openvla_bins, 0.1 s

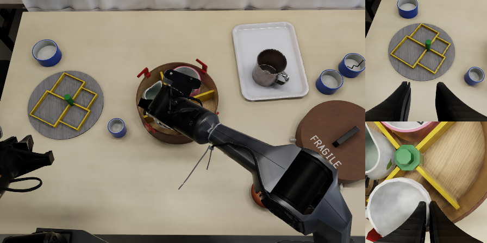R -17 -9 799, 4 10 99, 93 36 -7, 5. L -322 42 640, -7 -42 90, 100 -9 3, 27. Camera 849, -1 -37 -93

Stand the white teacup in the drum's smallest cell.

128 129 130 128 128 128 0 128 128 128 128 128 128 70
